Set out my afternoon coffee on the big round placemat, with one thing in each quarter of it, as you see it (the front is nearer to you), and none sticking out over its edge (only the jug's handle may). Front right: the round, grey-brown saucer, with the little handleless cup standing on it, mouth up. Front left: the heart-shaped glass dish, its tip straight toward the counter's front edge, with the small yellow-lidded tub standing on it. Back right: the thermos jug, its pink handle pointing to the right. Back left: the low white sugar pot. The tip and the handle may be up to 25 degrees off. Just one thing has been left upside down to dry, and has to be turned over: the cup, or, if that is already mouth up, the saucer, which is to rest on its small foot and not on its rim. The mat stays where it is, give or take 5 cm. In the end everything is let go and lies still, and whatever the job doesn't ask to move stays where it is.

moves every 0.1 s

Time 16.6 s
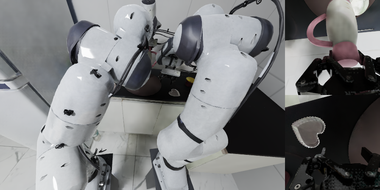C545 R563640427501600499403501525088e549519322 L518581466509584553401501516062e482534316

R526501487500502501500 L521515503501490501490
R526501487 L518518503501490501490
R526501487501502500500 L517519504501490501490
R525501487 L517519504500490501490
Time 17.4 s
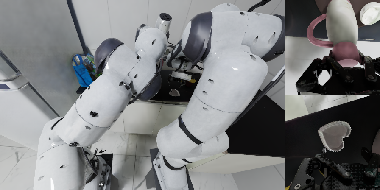C545 R580641419500600500404500529088e554517319 L530594467498584554400500495062e492545319

R512500493500501500500 L502512501500498501490
R509500494 L504511502
R506500495 L503507502501498501490
R505501497 L501503503
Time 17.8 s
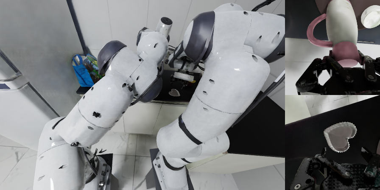C545 R584641417501600500405501530088e554517318 L531598467496584554400500492062e494547319

R503500498 L500504502
L499506502
L499507502
L500507502
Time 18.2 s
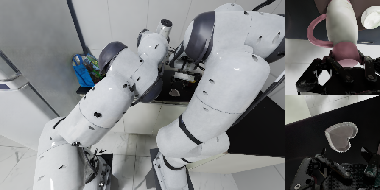C545 R585641417501600500405501530088e555517318 L531600467495584554400500492062e494547319

L500504501
L500503501
L500503501
L500503501
L500503501
L500503501
L500503501
L500503501
L499503500
L499503500
L499503500
R501509505 L499502500499500500527
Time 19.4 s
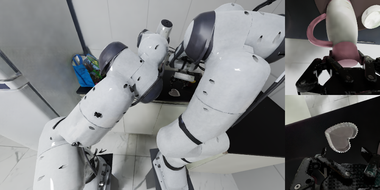C545 R585641417500600500405500530088e555517318 L531600467495584554400500492062e494547319

R503518509 L499502500499500500527
R504522511 L498487499499500500527
R504518509 L497469498500500500519
R502513507 L495459496499500500510
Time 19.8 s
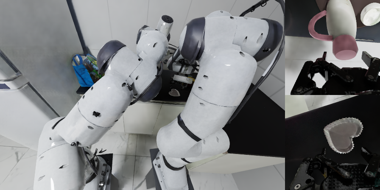C545 R586648420501600500405501530088e554520324 L531596467495584555400500492087e493547319

R501508504 L495476496
R501513504 L488493493497501500500
R500517503 L480499488496501500500
R500517498 L473495483495501499500
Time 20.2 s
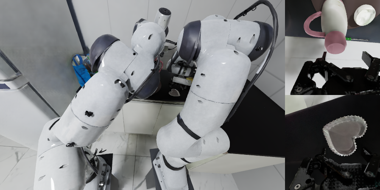C545 R586654421501600500405501530088e554522327 L524589464496586551400499492088e489541317

R498510494 L474495481495501499500
R497501494500501501468 L475501482495501500500
R498499497500501501468 L475501483496502500500
R500501499500500500471 L475499483496502499500
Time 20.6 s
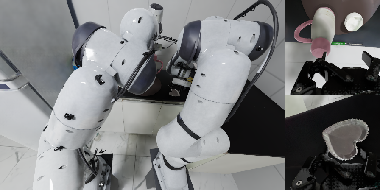C545 R585655419500600500405500531077e554522327 L515589459496589546400499494088e485534313

R500501499500500500480 L474499483496501499500
R500501498500500500480 L474499483495501500500
R499501498499500500480 L476500482495501500500
R499498499 L476501482495501499500
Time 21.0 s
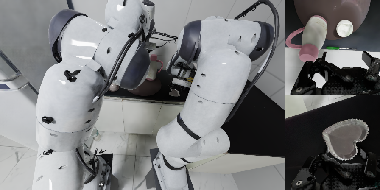C545 R585655419500600500405500531077e554521327 L503589452498592540400500495088e478527309

R500495499 L475503483496501499500
R500485500 L475505483495502500500
R500478500 L476506483495502500500
R500484499 L476508484495501500500
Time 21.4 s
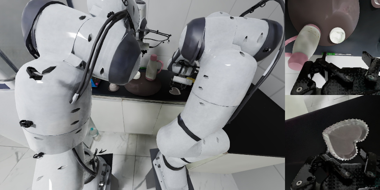C545 R585649419499600500405499531077e554520324 L493591446498594534400499497088e472523306

R501496499 L476510485496501499500
R501503500 L477512485495501499500
R501501501 L478514485495502500500
L479515486495502500500
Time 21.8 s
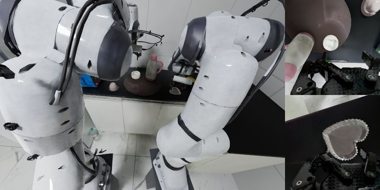C545 R585649418500600500405500531077e554520323 L483597440499596527400499499088e468520304

L481516486496501499500
L480516486496501499500
L480517486496501499500
L481517487495501500500
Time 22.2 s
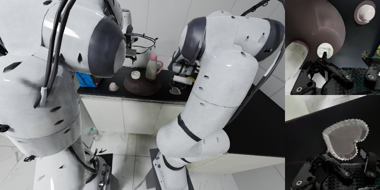C545 R585649418500600500405500531077e554520323 L476603436499597522400499499088e465519303

L481517487495502500500
L481516487496502499500
L481516487496501499500
L481516486496501499500
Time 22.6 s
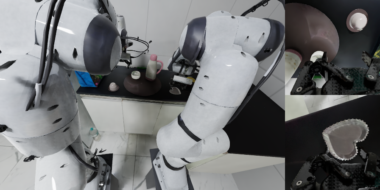C545 R585649418500600499405500531077e554520323 L466611430499599516400498501088e462519303

L482517487495501499500
L482517487495501499500
L482517487495501499500
L482517487496501499500
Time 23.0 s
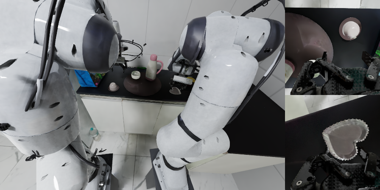C545 R585649418500600499405500531077e554520323 L458618426499600510400498502088e461519304

L482518488496502499500
L483516489496502499500
L487513491496501499500
L491510493497500499500
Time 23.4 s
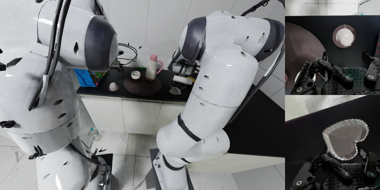C545 R585649418500600499405500531077e554520323 L451624422499600504400499504088e460519306

L495505496
L496505495
L496505495499501499500
L495505495
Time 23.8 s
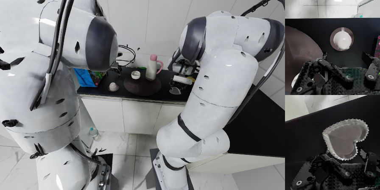C545 R585649418500600499405500531077e554520323 L448627420499600502400499504088e460519306

L495503496498501499500
L497504496
L497505496
L496504497499500499500
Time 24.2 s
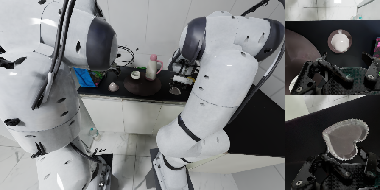C545 R585649418500600499405500531077e554520323 L446629418499600501400499505088e459519307

L498503498
hold
L502500499
hold
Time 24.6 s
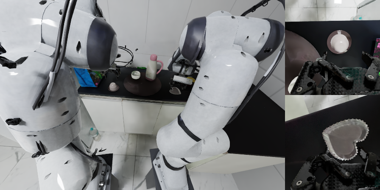C545 R585649418500600499405500531077e554520323 L445629418499600500400499505088e459520307

hold
hold
hold
hold
R488500502500504500490 L501512499
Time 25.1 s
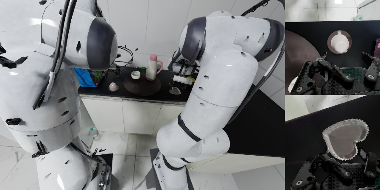C545 R585649418500600499405500531077e554520323 L445629418499600500400499505088e459520307

R475500503500508500490 L501523499
R467500504500508500490 L500532501
R470499502501508500490 L500531502
R474499501501509500490 L501528501
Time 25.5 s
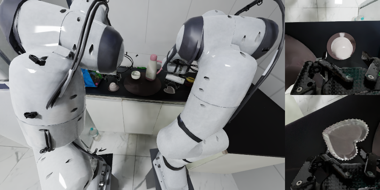C545 R573649420500600500410500544077e551519323 L445641418500600500400500505088e463523312

R472499501500509499490 L500529501
R470500502500508499490 L500526501
R471499503500508500490 L500522502
R473499503500509500490 L501511501500500500460
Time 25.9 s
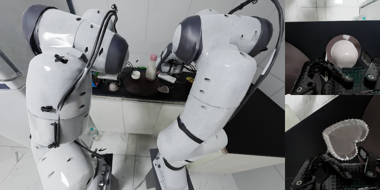C545 R561649422500600500416500555077e548519323 L445651418500600500400500505087e465526316

R472499503500509500490 L500504501500500500460
R470500503500509500490 L500501501500500500460
R472500503500509500490 L500502500500500500460
R473500503500508500490 L500503500500500500460
